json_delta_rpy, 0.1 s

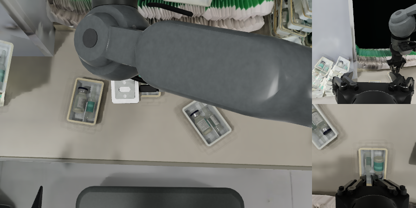R 543 18 21, 26 -13 -96, 0 99 -14, 14. L 289 208 222, 94 -16 -30, -16 -99 0, 89. Camera 288 -3 714, 23 1 -97, 1 -100 -1

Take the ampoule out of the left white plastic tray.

{"right": {"position": {"x": 0.2, "y": -0.4, "z": -0.3}}}
